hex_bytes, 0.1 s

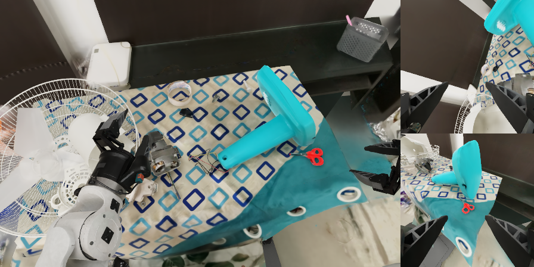R 408 659 283, -57 67 49, 65 0 76, 82. L -149 551 321, 19 24 95, 39 87 -30, 82. Camera 778, 0 87 49, 100 0 0

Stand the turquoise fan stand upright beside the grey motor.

8008008008008008000009148828A37B38B3972000
